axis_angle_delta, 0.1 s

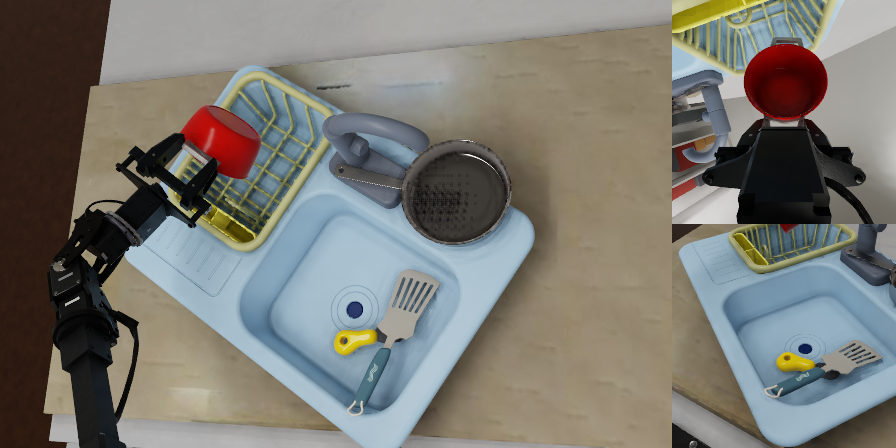R 376 121 189, 83 -45 -34, 55 78 29, 39. Camera 150 -249 799, 24 32 -92, 8 -95 -31

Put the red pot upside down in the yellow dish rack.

position: 1.0 -1.1 -1.5; rotation: -0.99 -0.09 -0.04 6.1; gripper: 0.0
